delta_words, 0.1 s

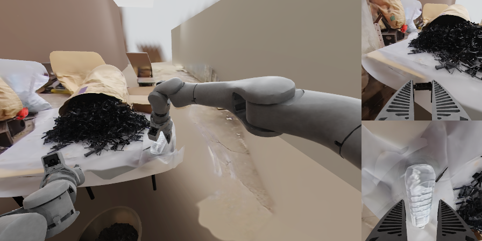R -110 447 658, -11 87 48, -94 -25 23, 83. L -445 433 421, -55 44 71, 79 -1 61, 44. Base. Camera 490, 0 46 89, 100 1 0

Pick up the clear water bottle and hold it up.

R left 3 down 11 away 5 L right 24 down 20 near 32 tipaway 1 close 10 B500500500
